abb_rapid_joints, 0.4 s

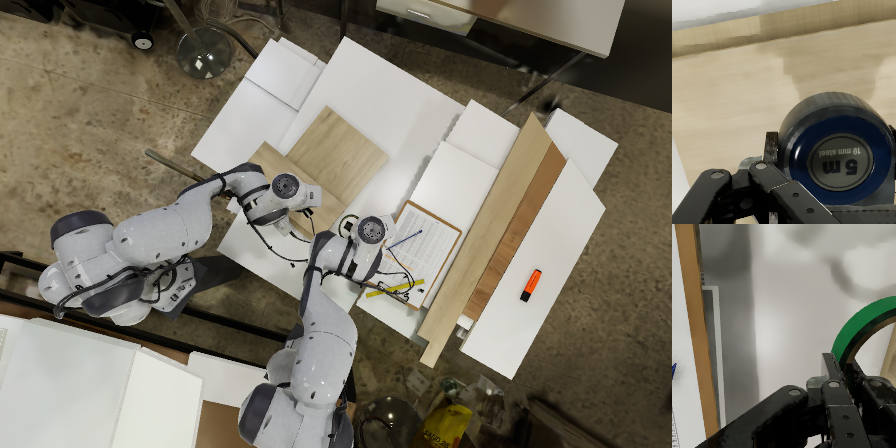R joints -33 0 41 -138 0 137 5, 484 -228 169, -1 0 -100, -3 100 0, 7. L joints -34 14 2 -127 -2 140 -16, 469 14 124, -1 0 -100, 28 96 0, 67. Camera 412 -169 1309, 5 3 -100, 52 -85 0
T_ROB_R: MoveAbsJ [-32.6,-0.2,41.0,-137.5,-0.2,137.3,4.7], vmax, fine, tool0;
T_ROB_R: g_MoveTo 7.0;
T_ROB_L: MoveAbsJ [-33.6,13.9,2.3,-126.8,-1.9,140.5,-16.1], vmax, fine, tool0;
T_ROB_L: g_MoveTo 66.5;

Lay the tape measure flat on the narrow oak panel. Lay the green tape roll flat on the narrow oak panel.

T_ROB_R: MoveAbsJ [-28.0,6.6,42.5,-135.8,-7.7,140.5,16.6], vmax, fine, tool0;
T_ROB_R: g_MoveTo 0.5;
T_ROB_L: MoveAbsJ [-29.7,13.0,4.8,-130.4,-2.7,143.6,-12.0], vmax, fine, tool0;
T_ROB_L: g_MoveTo 25.8;
